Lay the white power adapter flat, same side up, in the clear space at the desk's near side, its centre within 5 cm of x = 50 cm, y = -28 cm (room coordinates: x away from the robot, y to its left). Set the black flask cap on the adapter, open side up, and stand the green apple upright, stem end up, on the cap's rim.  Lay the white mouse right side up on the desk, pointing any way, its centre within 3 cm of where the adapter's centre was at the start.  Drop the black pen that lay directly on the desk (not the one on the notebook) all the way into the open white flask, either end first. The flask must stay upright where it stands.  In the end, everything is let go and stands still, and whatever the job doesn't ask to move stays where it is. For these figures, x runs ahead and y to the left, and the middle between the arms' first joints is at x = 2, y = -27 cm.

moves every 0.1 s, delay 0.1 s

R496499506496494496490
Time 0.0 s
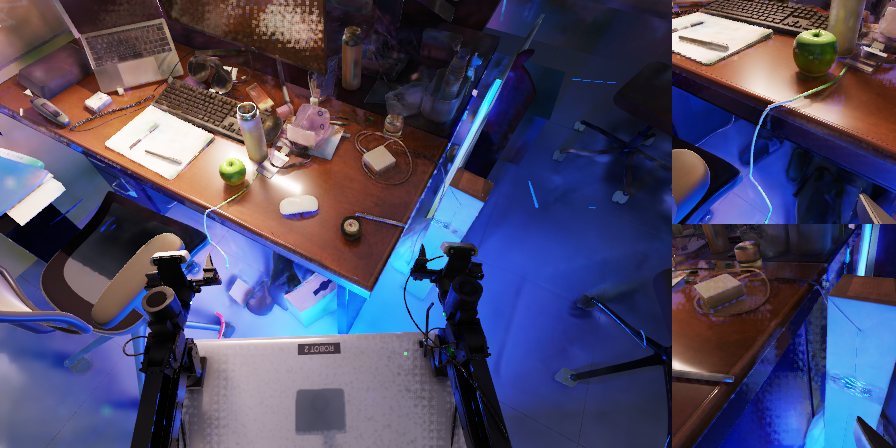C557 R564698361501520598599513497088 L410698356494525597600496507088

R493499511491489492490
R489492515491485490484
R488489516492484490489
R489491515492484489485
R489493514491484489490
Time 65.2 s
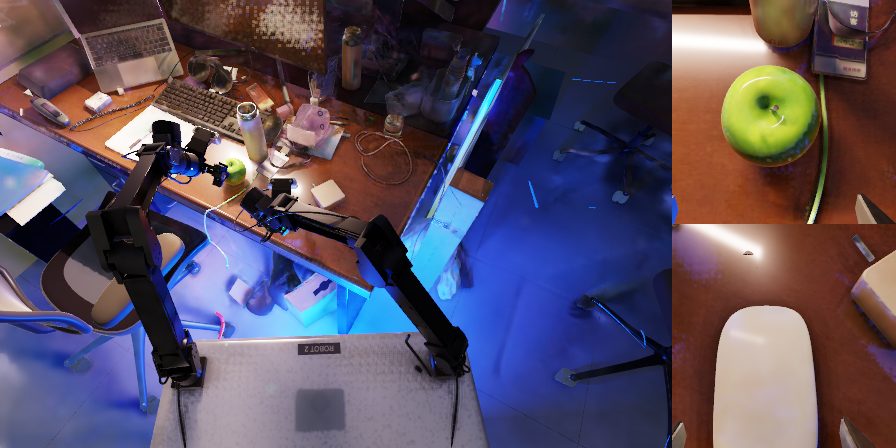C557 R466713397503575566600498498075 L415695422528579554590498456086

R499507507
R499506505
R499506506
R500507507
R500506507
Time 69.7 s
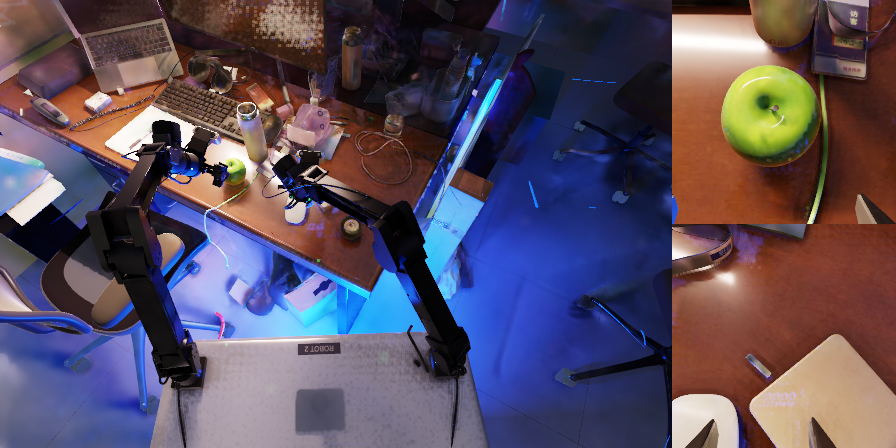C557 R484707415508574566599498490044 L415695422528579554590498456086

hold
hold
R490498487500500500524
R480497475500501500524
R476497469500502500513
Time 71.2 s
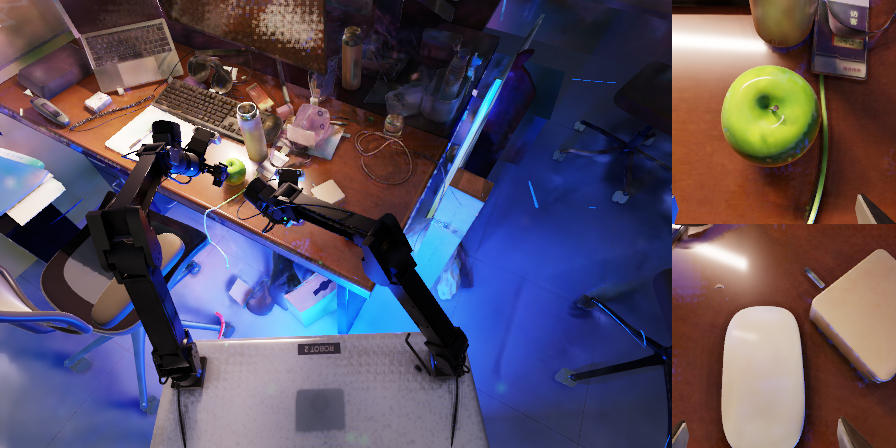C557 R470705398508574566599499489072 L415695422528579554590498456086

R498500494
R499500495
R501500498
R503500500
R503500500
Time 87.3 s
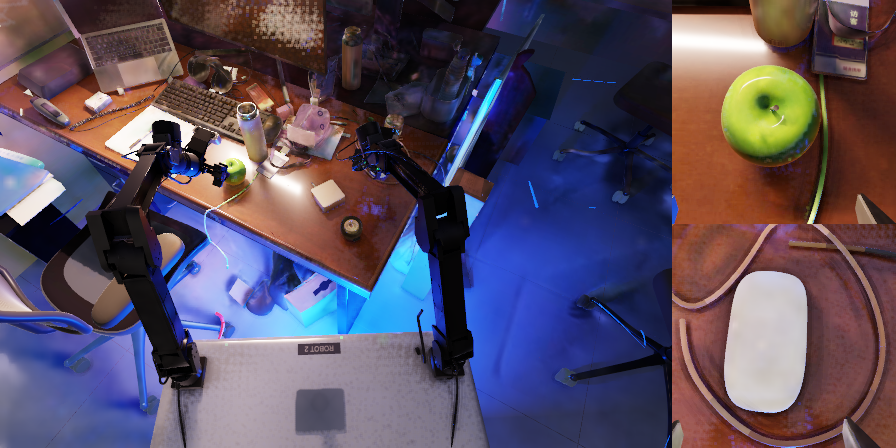C557 R533705433517578560597497476078 L415695422528579554590498456086

R489492468498485500500
R489493470498486500500
R488493471499486500500
R488493468498485500500
R489493470498486500500
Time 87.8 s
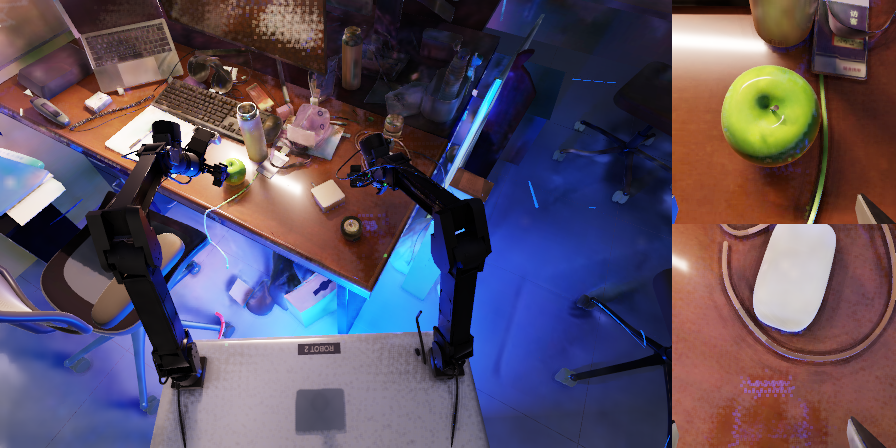C557 R528701416503581559600497500082 L415695422528579554590498456086

R489494469498486500505
R489496466497486499505
R489496468497486499500
R489496467497486499500
R490497464496485499500
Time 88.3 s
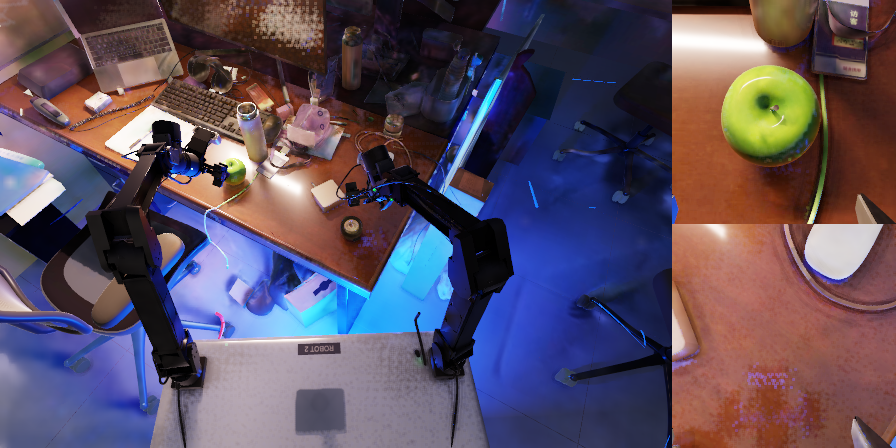C557 R524698402492582556598497519086 L415695422528579554590498456086

R490497467496486500500
R491497468497487500500
R491498469497487499500
R491498472497488499500
R493500478497491499500
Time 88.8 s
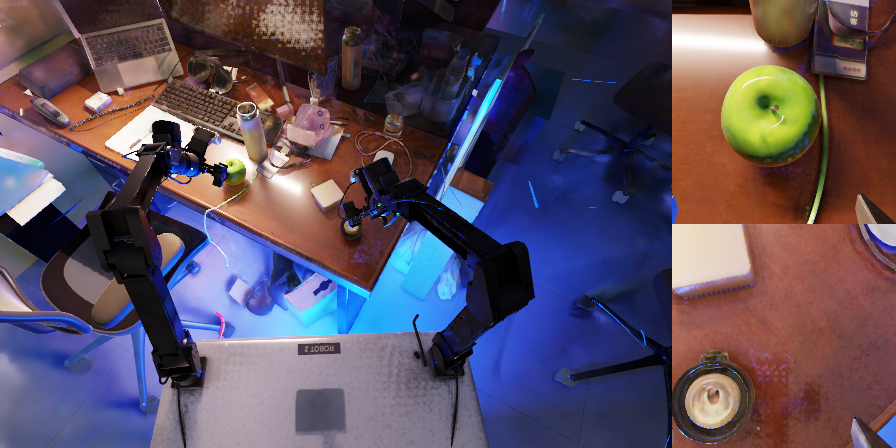C557 R521695387481584550592498539086 L415695422528579554590498456087

R494505483497493500500
R494508487498493500500
R494509490498494500500
R493507493499495500500
R494505495500496500500
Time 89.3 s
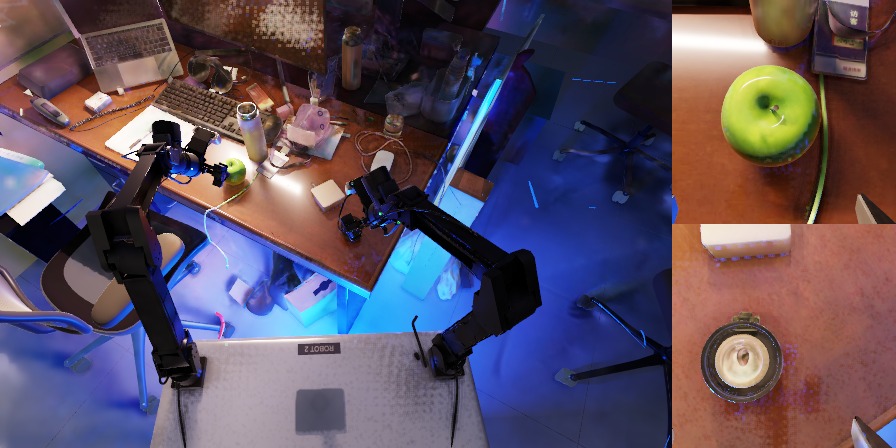C557 R518697380477586545587498549086 L415695422528579554590498456087

R495505495500496500500
R495505495499496500500
R494505495499496501500
R496504496
R498503498
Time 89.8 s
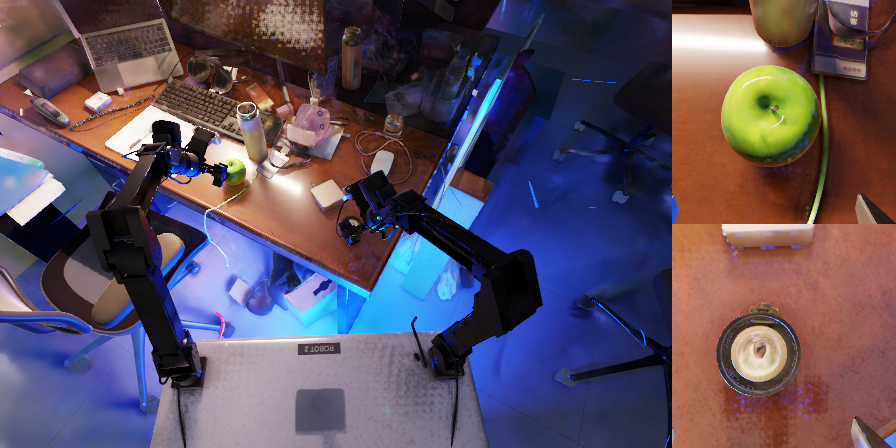C557 R517699378475587543585499553086 L415695422528579554590498456087

R498501500
R498501500
hold
hold
hold
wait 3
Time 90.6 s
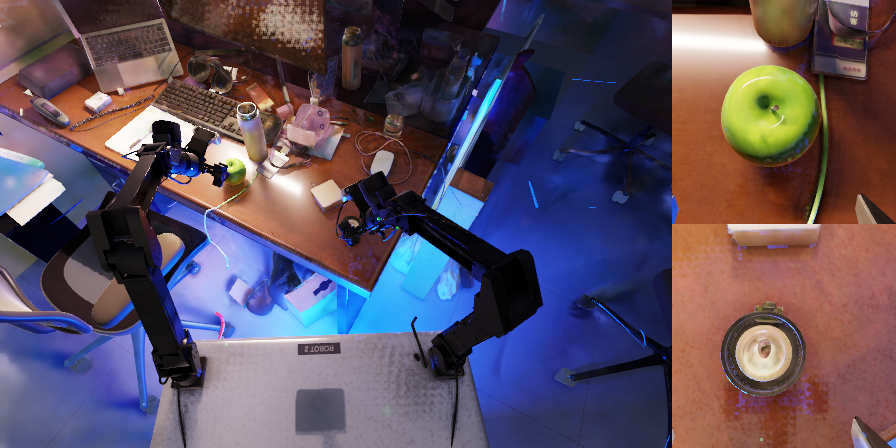C557 R516699378474587543584499554086 L415695422528579554590498456087

hold
R496512504
R492522509
R491527511
R492522512
R494513509
R496511508
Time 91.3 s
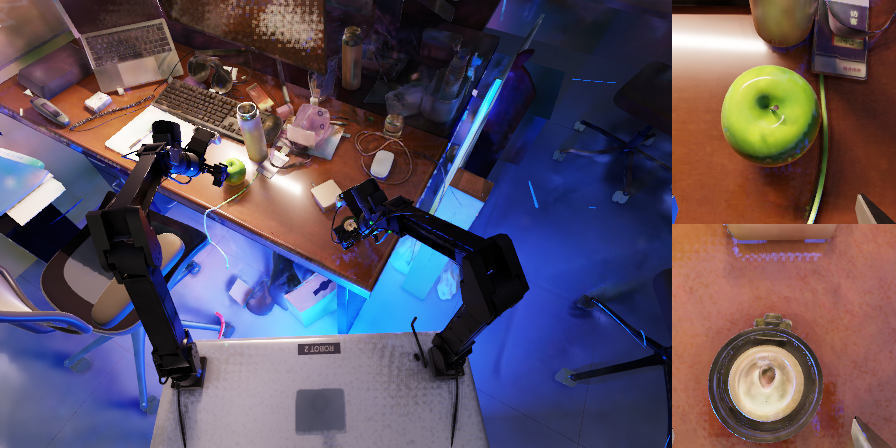C557 R513709381474587542584499554086 L415695422528579554590498456087

R496512508
R497513507
R498510506
R499505504
R500504504
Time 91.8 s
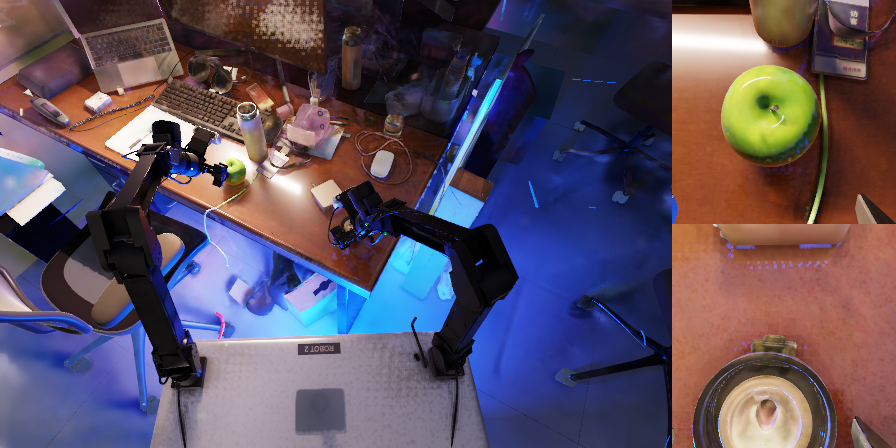C557 R511714384473587542584499555086 L415695422528579554590498456087

R499506504
R499507504
R499506504
R499506504
R500504503
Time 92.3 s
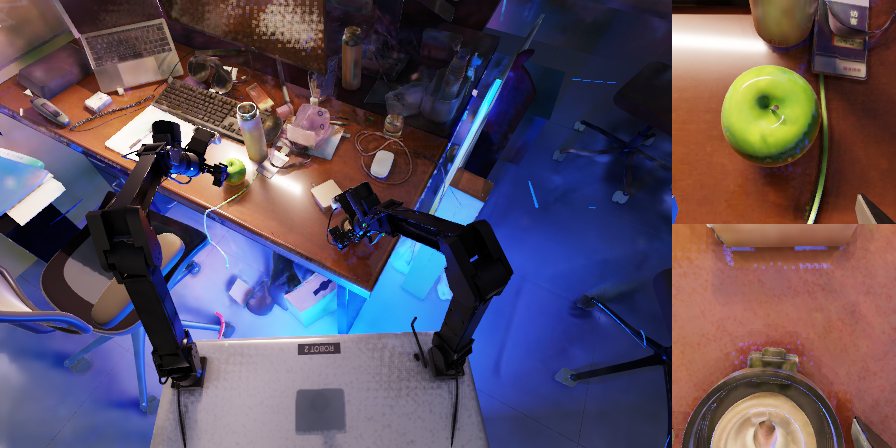C557 R510716385473587542584499555086 L415695422528579554590498456087

R501501502
hold
hold
R501500501500501500460
R501500501500501500460
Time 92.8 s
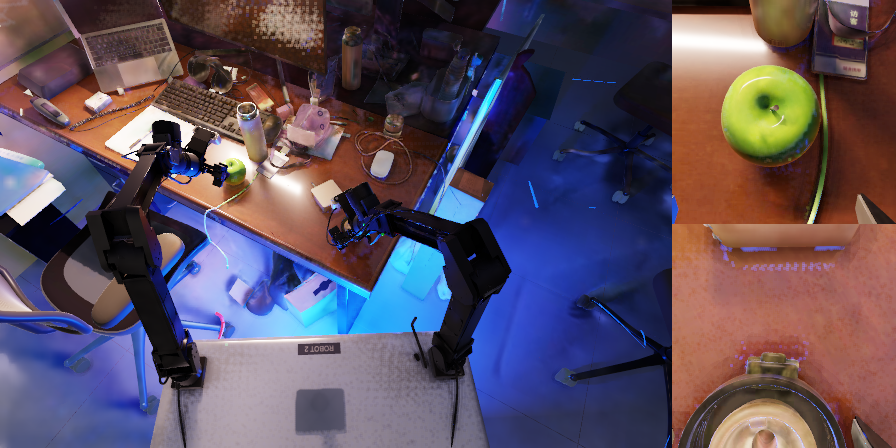C557 R510717385473587542584499555079 L415695422528579554590498456087

R501500501500501500474
R501500500500500500485
R501500501500500500485
R501500501500501500485
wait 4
R500483500
R500466500
R495457510
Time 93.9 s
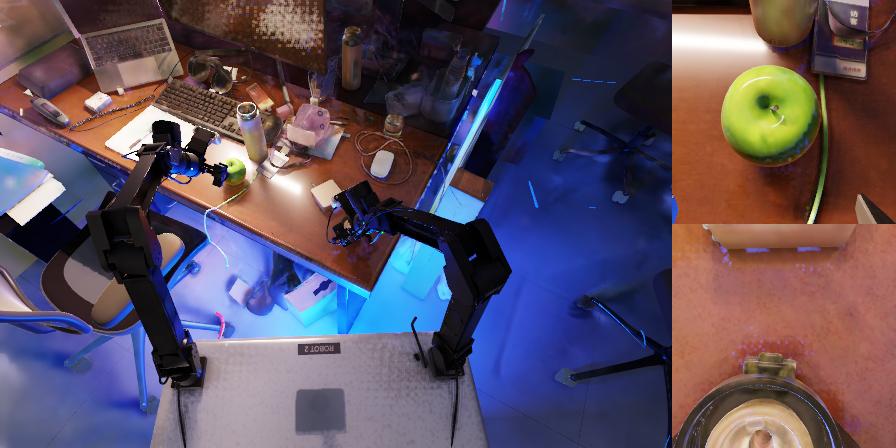C557 R510714385474587542584499554063 L415695422528579554590498456087

R490460518
R487478525
R487492528
R486498530
R491497520
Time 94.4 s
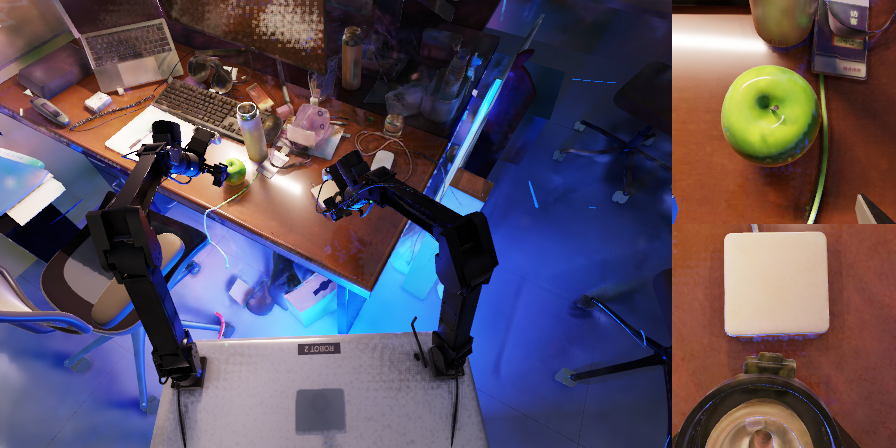C557 R504701397474587543585499553063 L415695422528579554590498456087

R490496521
R487495527
R485495531
R490496520
R494505513
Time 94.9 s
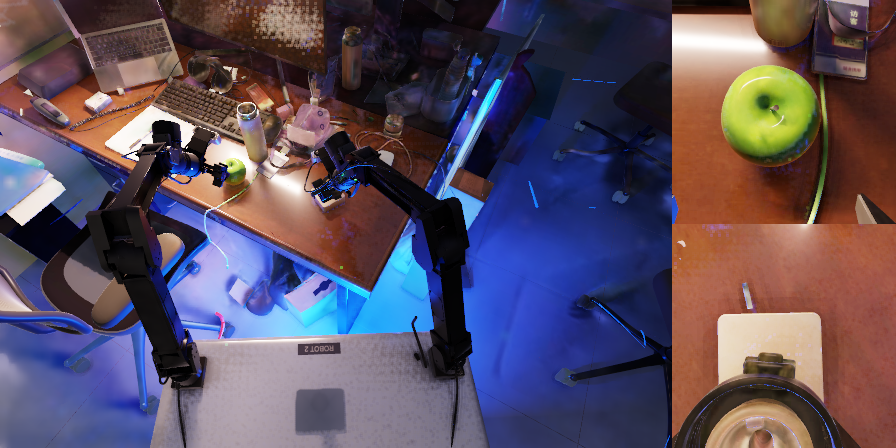C557 R497700410474587543585499553063 L415695422528579554590498456087

R495510511
R495511511
R495507511
R495503510
R496501507
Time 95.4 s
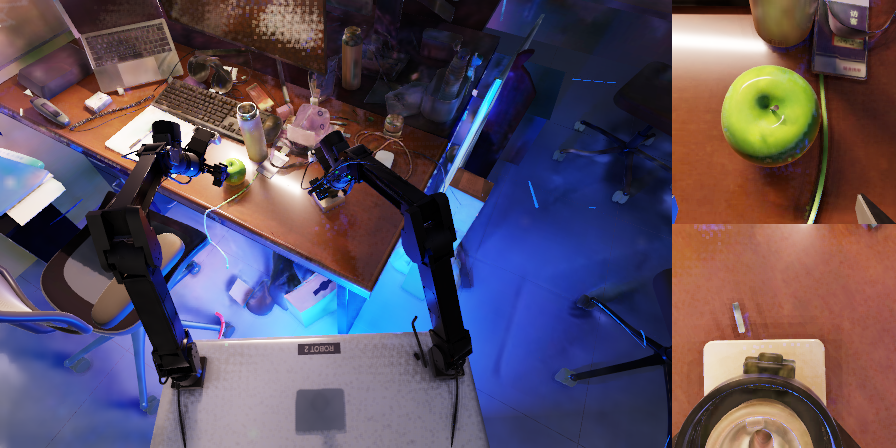C557 R495706415475588541585499553063 L415695422528579554590498456087

R498501504
R498502503
R499504502
R499506501
R499505502
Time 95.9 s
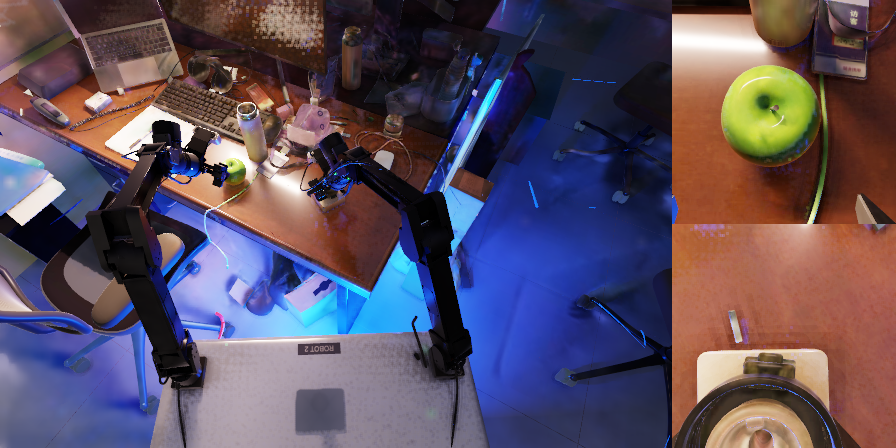C557 R494708416475587542585499553063 L415695422528579554590498456087

R499501502
R499499501
hold
hold
hold
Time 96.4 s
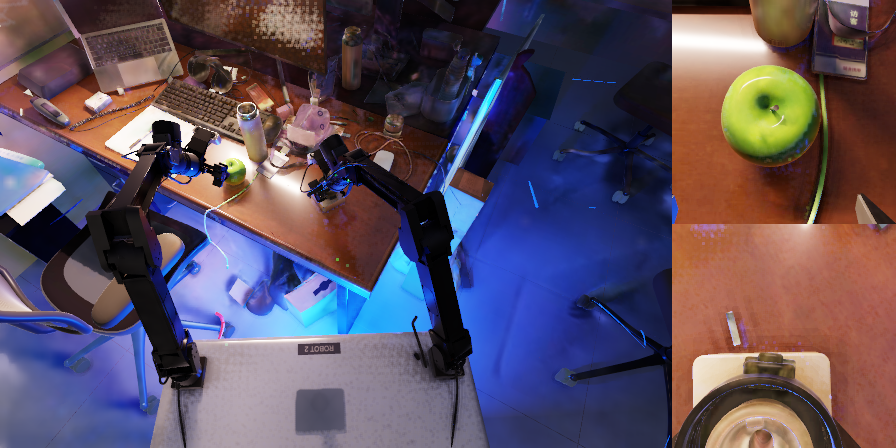C557 R494709416474587542585499553063 L415695422528579554590498456087

hold
R500499500500499500526
R500499500500499500526
R501499500500500500519
hold
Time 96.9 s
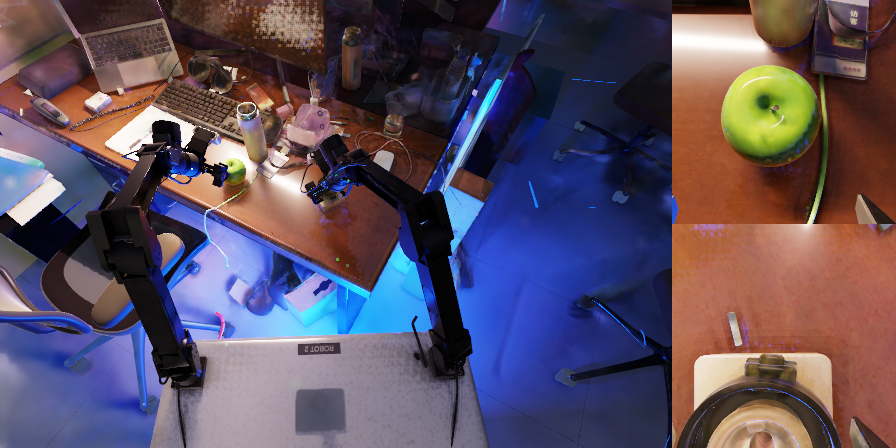C557 R494709416474587542584499554086 L415695422528579554590498456087

hold
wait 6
R504486493
R508473487
R506476489
R513483487500501500500
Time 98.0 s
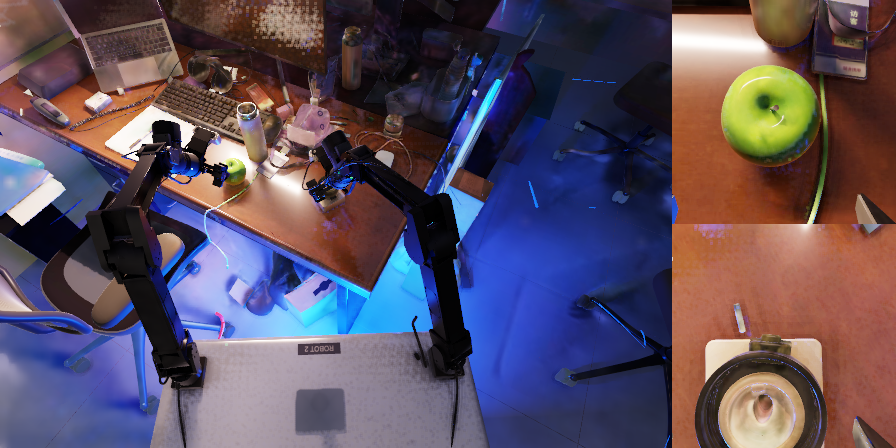C557 R496703414473586543584499554087 L415695422528579554590498456087

R521487482500503499500
R520485485501503500500
R523489487502504501500 L503506506
R529494485502506501500 L506512513
R531493485503507501500 L507515517
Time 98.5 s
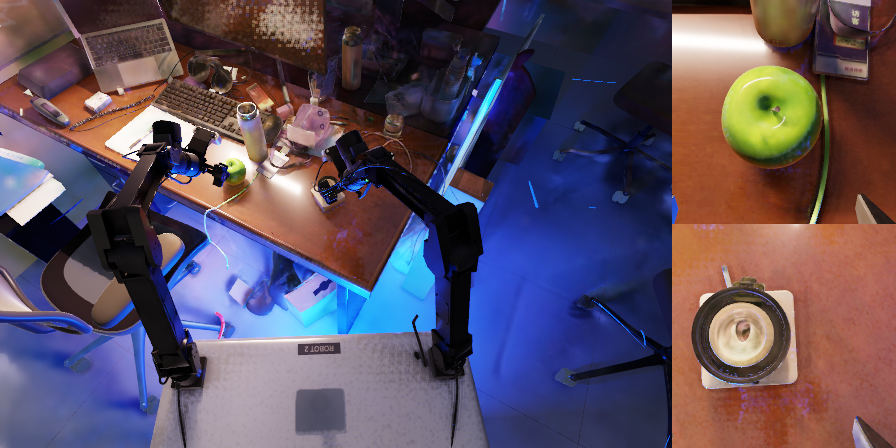C557 R506696406475586545587499550087 L415697424528580553589498455087

R531492487505507501500 L508514516
R532493486504507501500 L507513515
R532493486504507501500 L506514515
R532492486504507502500 L506514515
R532493486504507502500 L506514514
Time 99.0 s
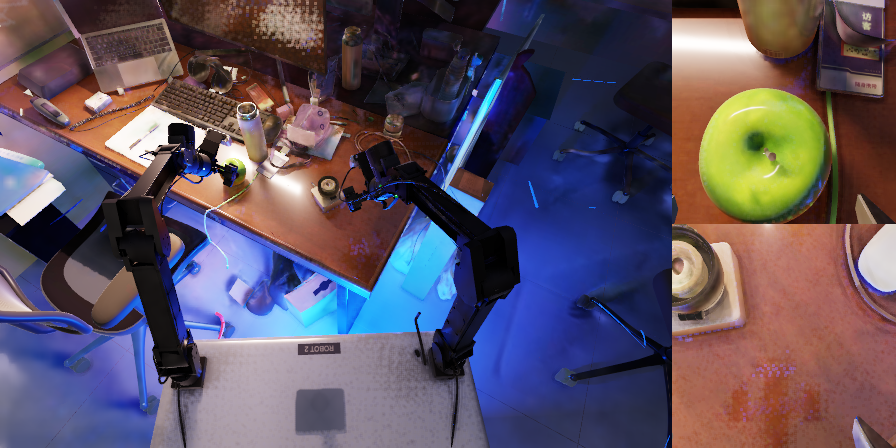C557 R522693398479583552592498540087 L419705430529580553589498455087

R529493488503506501500 L505513512
R517496493502504501500 L503508509
R514498494502503501500 L502504507
R514499493501503501500 L502503507
R514497494502503500500 L502504506
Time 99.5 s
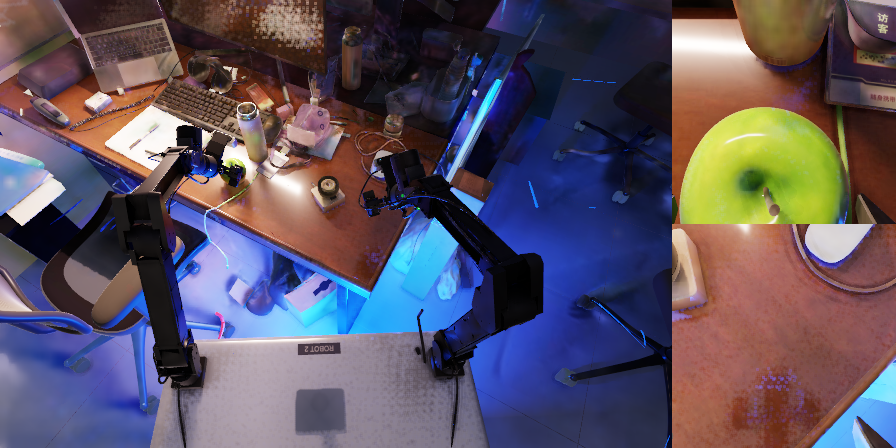C557 R535689392483580557595498531087 L420710434529580553589498455087

R511499495 L501504505
R509500496501502500500 L501502505
R507500497 L501501504
R506499498 L501501504
R506500498501501501500 L501501504
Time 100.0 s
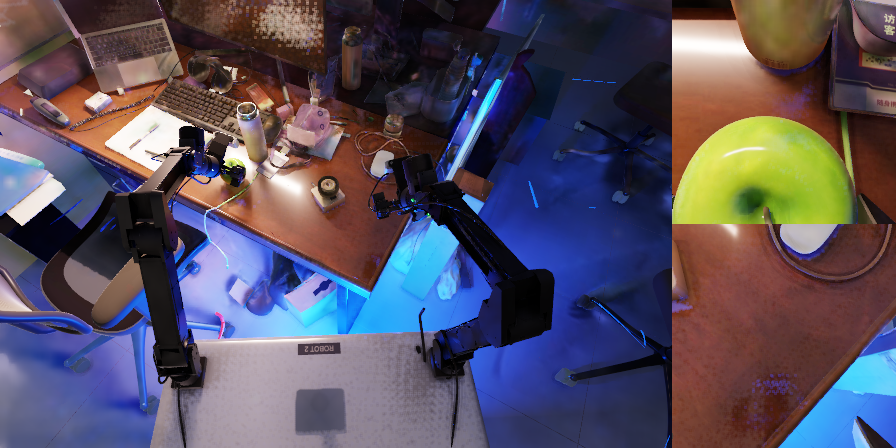C557 R539688390484579559596498528087 L421712435529580553589498455087

R506501497 L501502504
R505500498 L501502503
R502500500 L500500503
L500500502
R499503500
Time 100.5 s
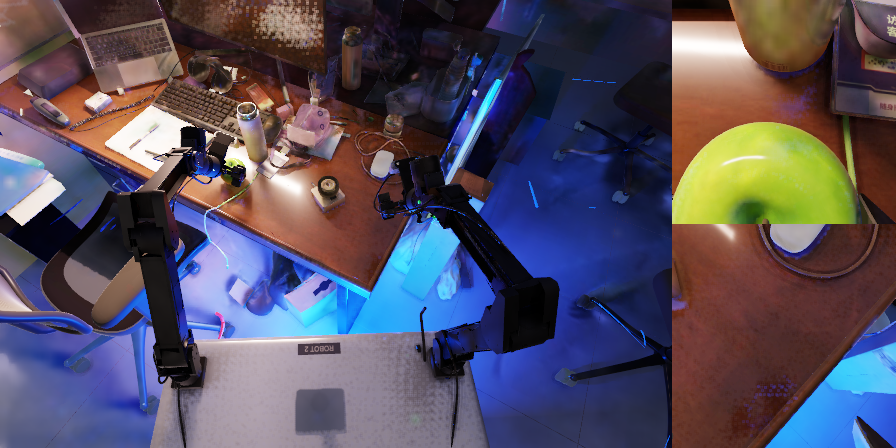C557 R542687389484578560596499527087 L421712436529580553589498455087

R499503500
hold
hold
hold
hold
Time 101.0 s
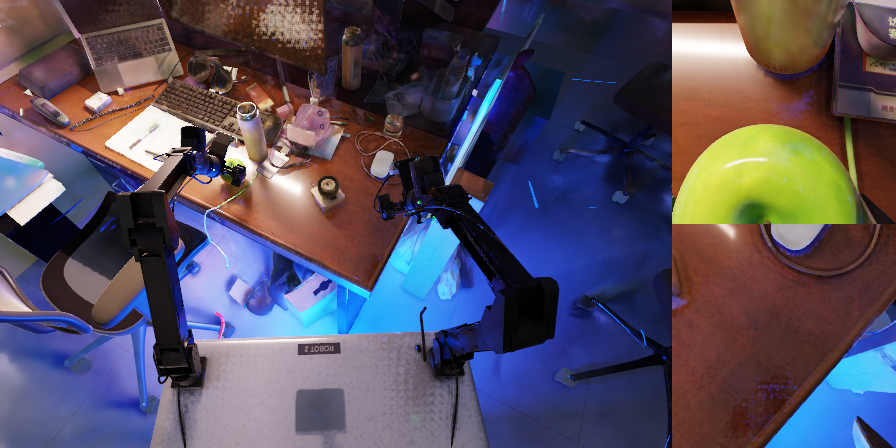C557 R542688389484579560596499527087 L421712436528580554589498455087

hold
L500500500500500500475
L500500500500500500475
L500500500500500500484
L500500500500500500484
L500500500500500500484
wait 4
L500482500
L500465500
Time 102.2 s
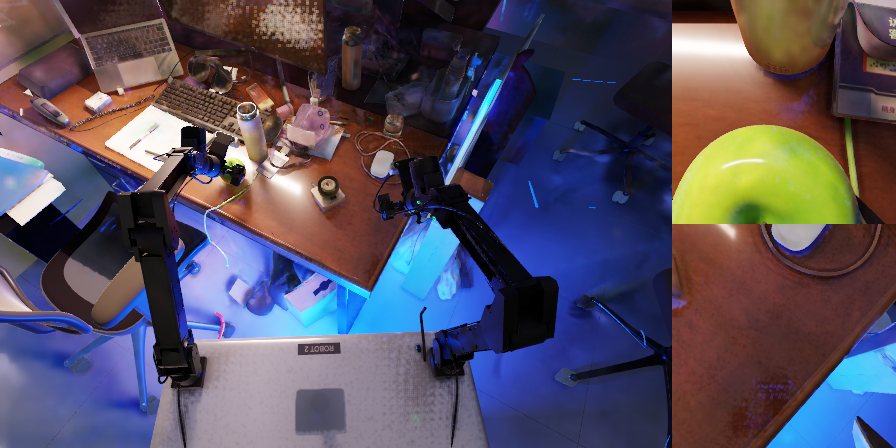C557 R542688389484579560596499527087 L421712436528580553590498456078

L507454497
L514451493
L525465487
L532479483
L534488481500501499490
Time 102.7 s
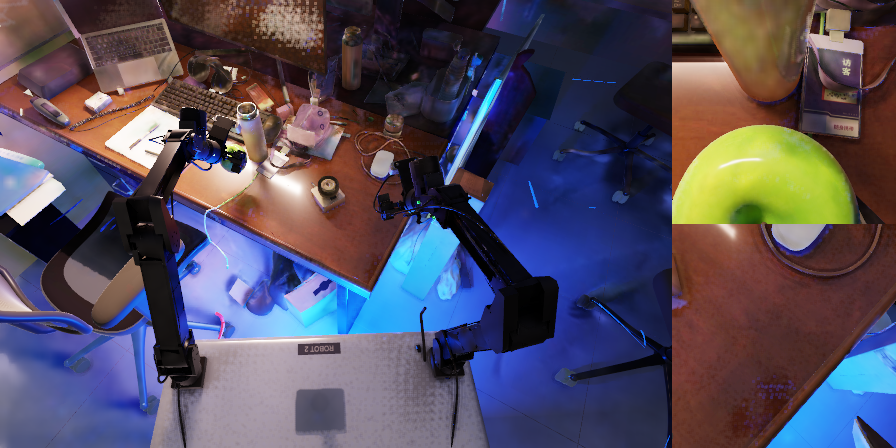C557 R542688389484579560596499527087 L427697434528580553589498455078

L520490490
L520488491
L524488488503500500490
L535488484
L526488491503501499490
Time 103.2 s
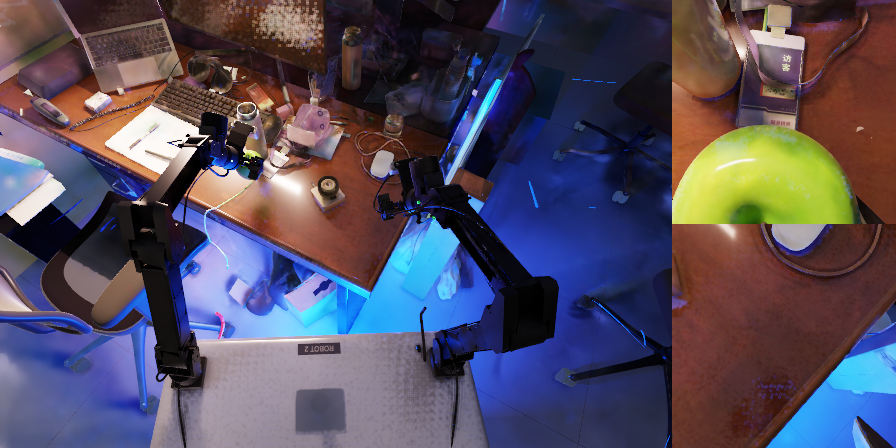C557 R542688389484579560596499527087 L441695427528581551589498454078

L522489491
L524490488502499499490
L533488485
L525489490503501499490
L522490491
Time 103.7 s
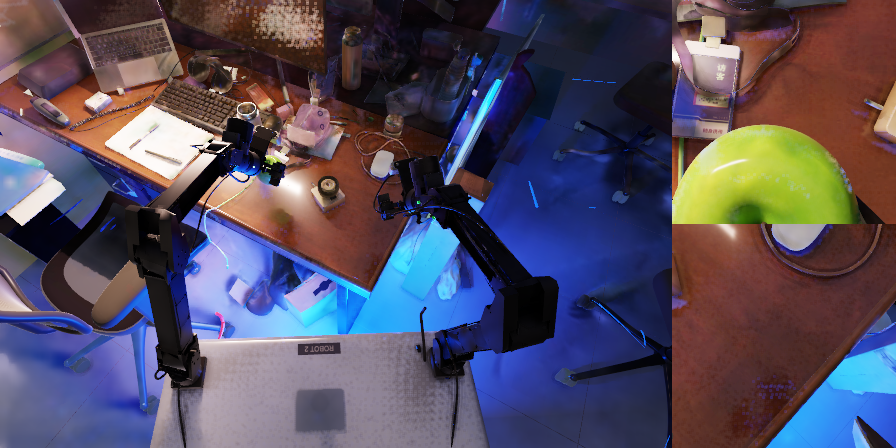C557 R542688389484579560596499527087 L455694420530581551588498452078

L525490489502500499490
L533489484
L524489489
L522490490
L525490489503499500490
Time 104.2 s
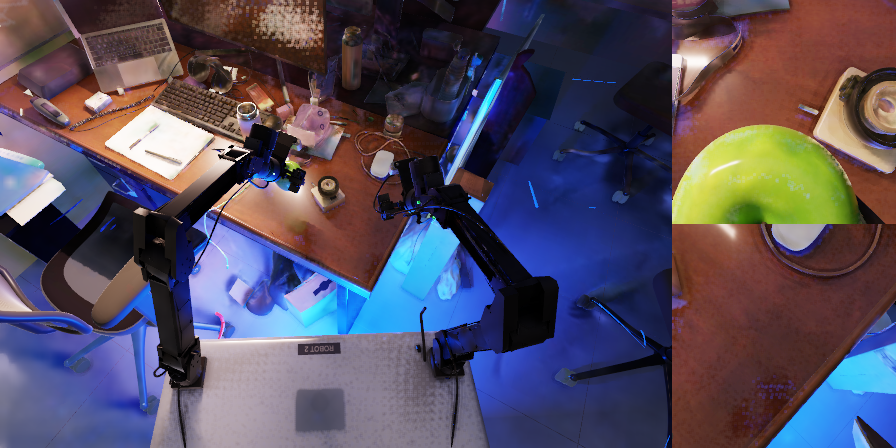C557 R542688389484579560596499527087 L468693415530581550587498451078

L531489485
L524489489
L517489493
L514489495502499499490
L515490494
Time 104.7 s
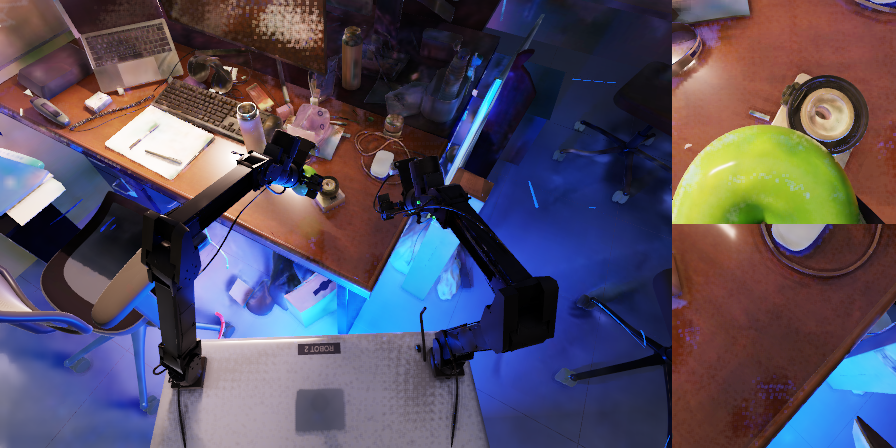C557 R542688389484579560596499527087 L479691409530581551587499451078

L514493493
L510495496
L508496497
L507495498
L507495498
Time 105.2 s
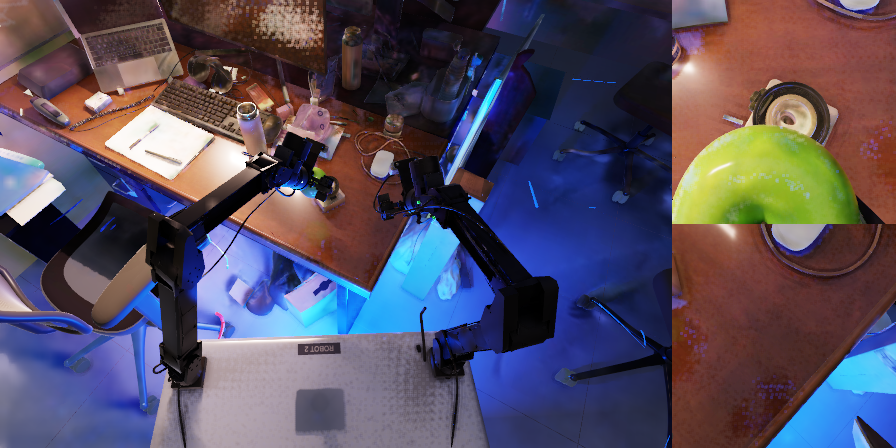C557 R542688389484579560596499527087 L485690406531580551587499450078

L506495499
L506495498
L504496499
L502496500
L500496502
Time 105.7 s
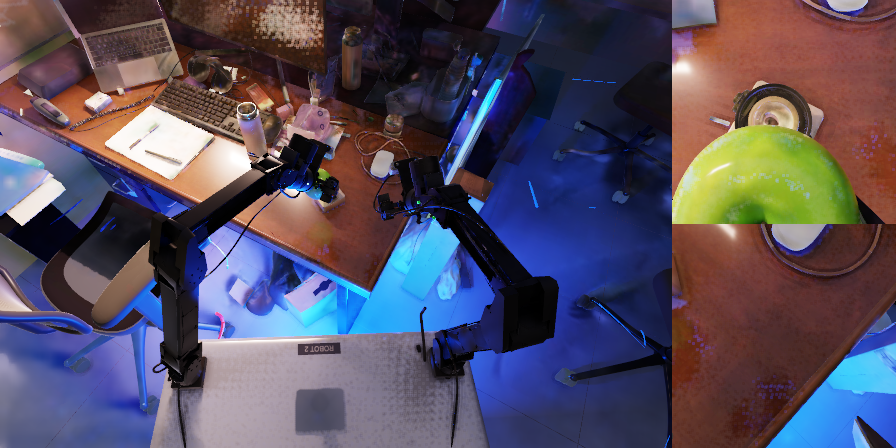C557 R542688389484579560596499527087 L488690405531580551587499450078

L500496502
L500496502
L500496502
L500496502
L500496501
L500497501
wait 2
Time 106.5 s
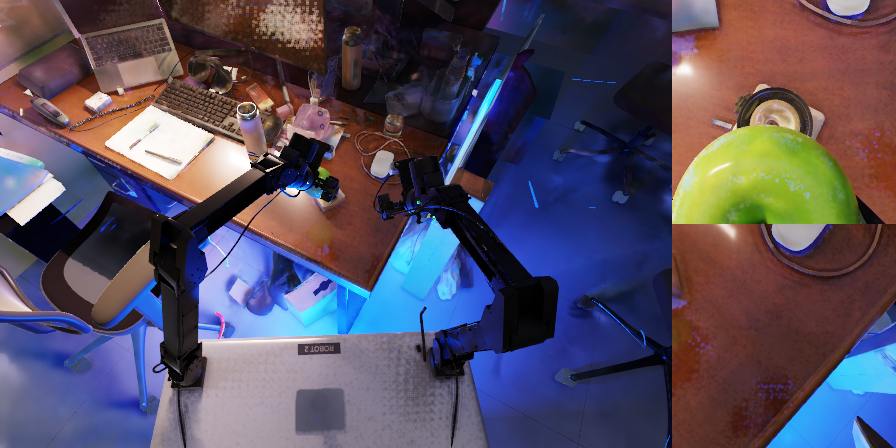C557 R542688389484579560596499527087 L488689406531580552587499450078

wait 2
L506499510
L513500520
L509502514
L507504511
L509501513
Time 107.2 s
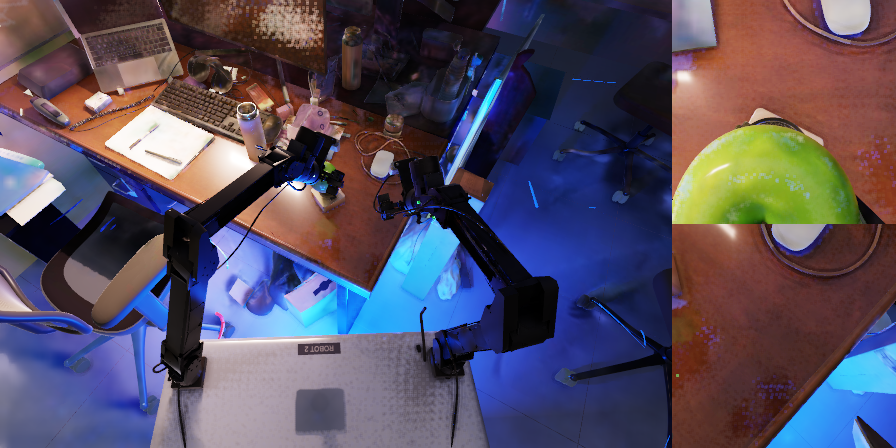C557 R542688389484579560596499527087 L492689411531580552587499450078

L509502515
L504503508
L502506504
L501508502
L502509502
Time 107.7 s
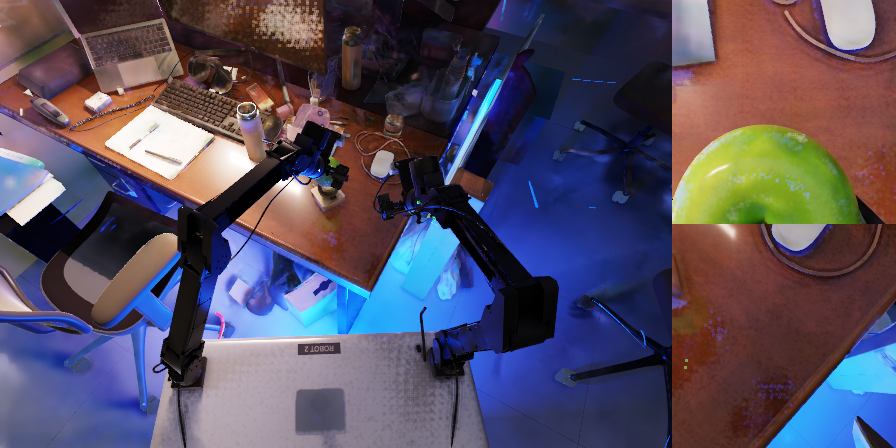C557 R542688389484579560596499527087 L494690416530580552587499451078

L502508503
L502505503
L501506502
L501507501
L501507501
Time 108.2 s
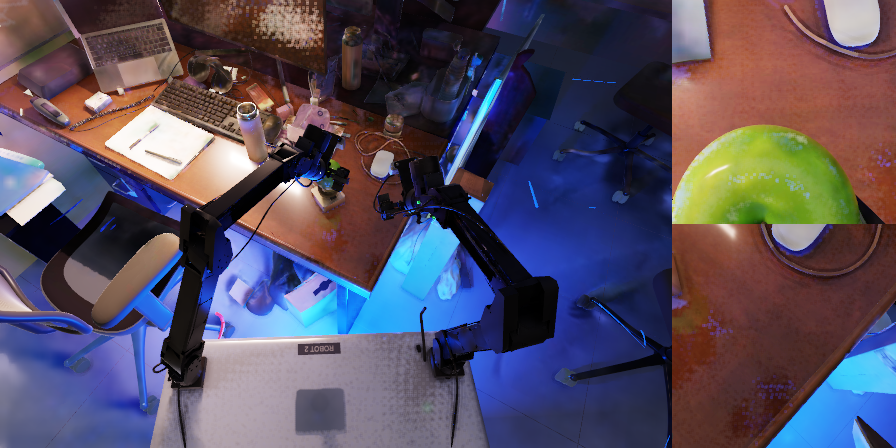C557 R542688389484579560596499527087 L495693416530580552587499451078

L501503501
hold
hold
hold
L500501500
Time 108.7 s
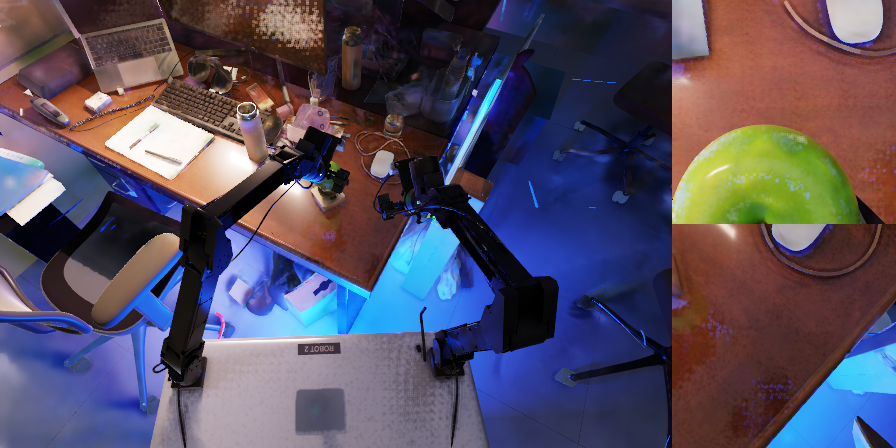C557 R542688389484579560596499527087 L495695416530580552587499451078

L500502500
L499502499500501500514
L499501499499501500510
L499501498499501500508
L499501498
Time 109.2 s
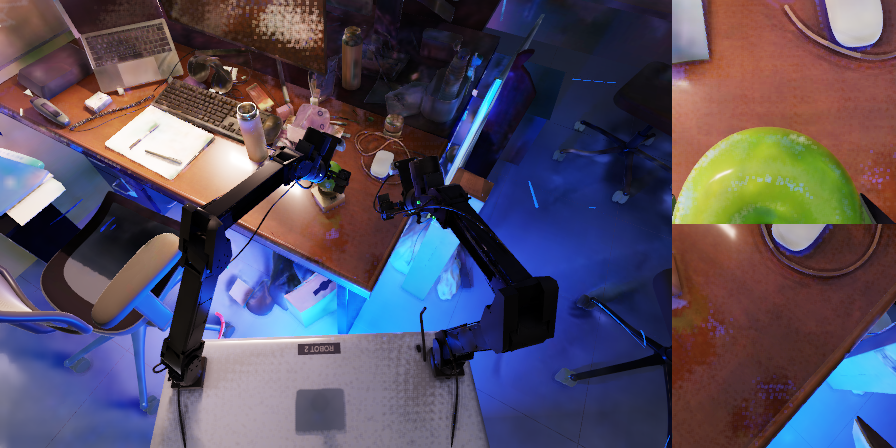C557 R542688389484579560596499527087 L495695417531579553587499451087

L500502498
L500501498
L500500498
L500501498
L500501498
L500501498
L500501498
L500501498
L500501498
L500501498
L500501498
L500501498
L500501498
hold
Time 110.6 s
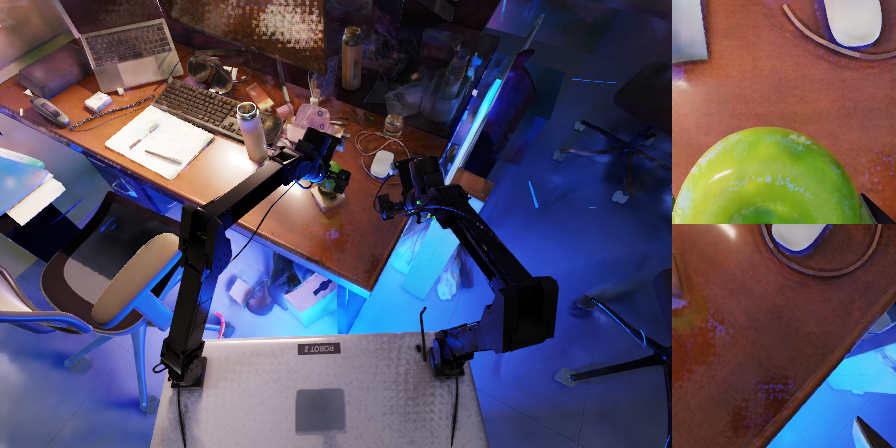C557 R542688389484579560596499527087 L495695417531579552587499450087

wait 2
L495490492
L491479485
L489472482
L488473482
L486477478
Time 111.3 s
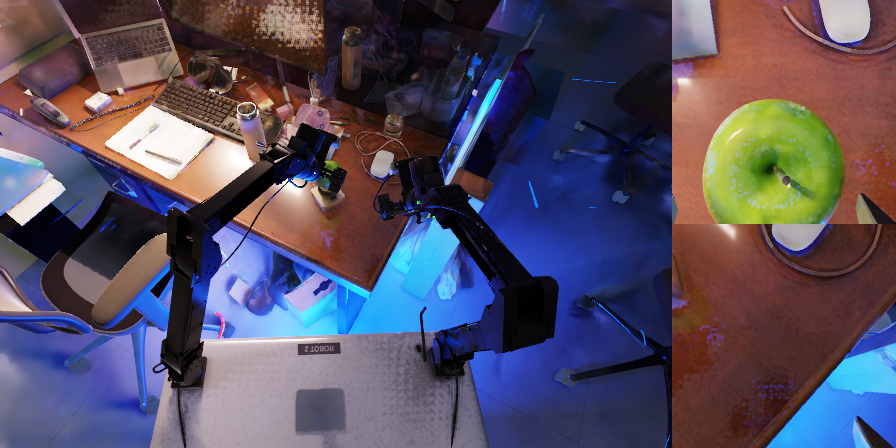C557 R542688389484579560596499527087 L492687412532579552587498450087

L485476476
L482474473
L480475471
L487486481
L495497493
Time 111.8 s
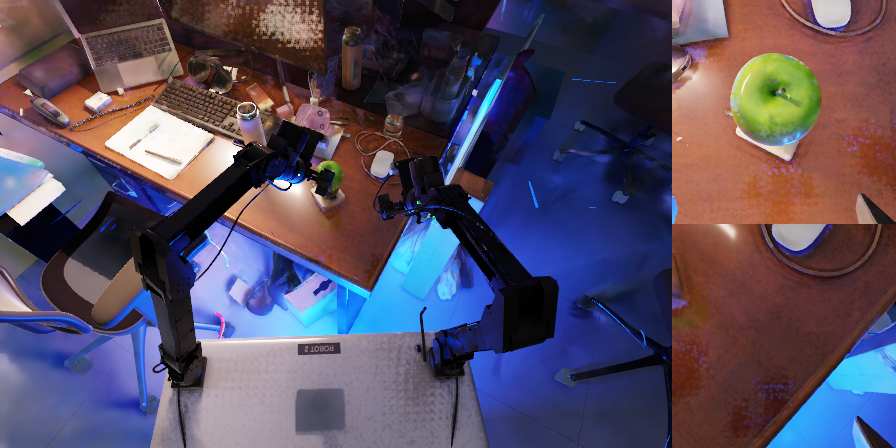C557 R542688389484579560596499527087 L484674399532579552586498449087

L499505500
L500503501
L500502501
L500502501
L500502501
L500502501
L500502501
L500503501
L500502501
L501502501
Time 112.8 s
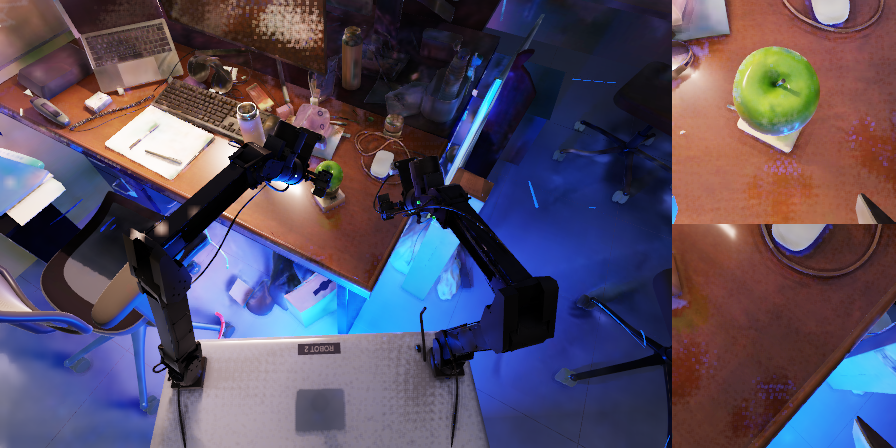C557 R542688389484579560596499527087 L484674398532579552586498449087

L501502501
L501502501
L500502501
L500502501
L500502501
L500502501
L500502501
L500502501
L501502501
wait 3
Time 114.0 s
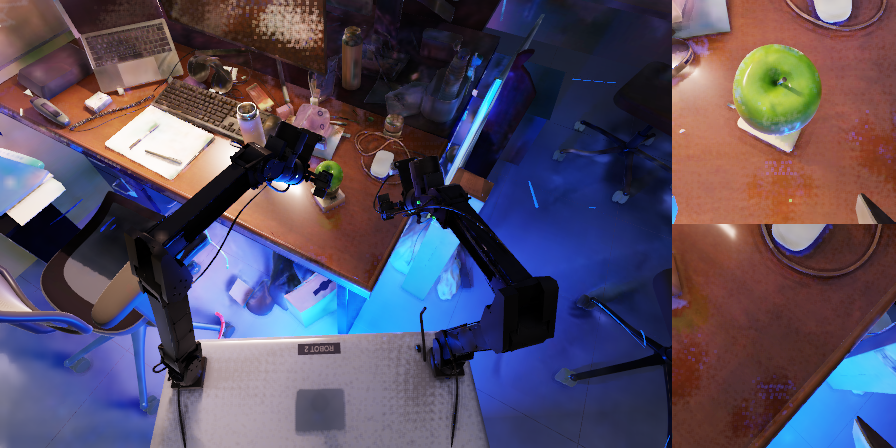C557 R542688389484579560596499527087 L484674398531580552586499450087

hold
hold
hold
hold
hold
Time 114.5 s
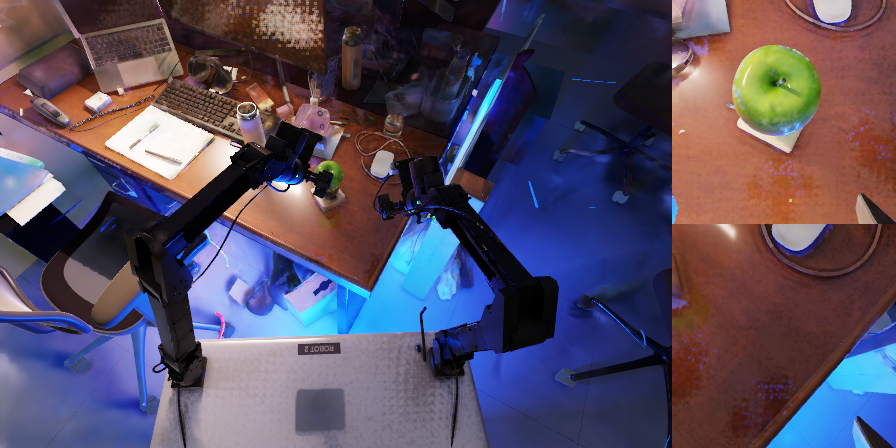C557 R542688389484579560596499527087 L484674398531580552586499450087

hold
hold
hold
hold
hold
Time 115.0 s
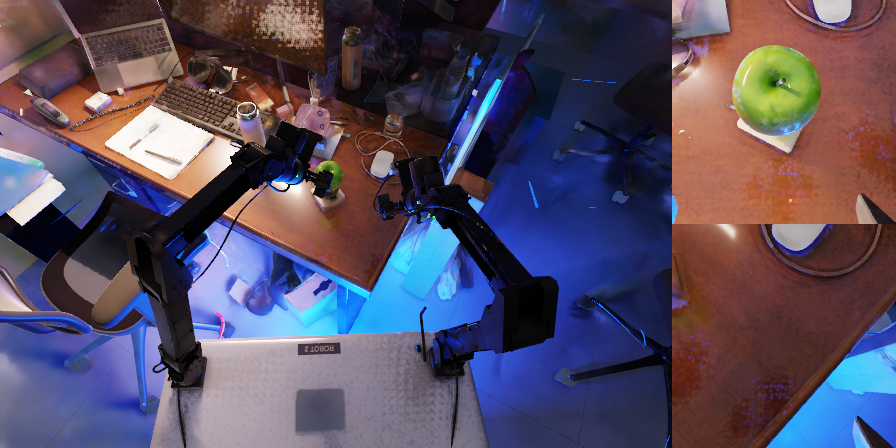C557 R542688389484579560596499527087 L484674398531580552586499450087

done
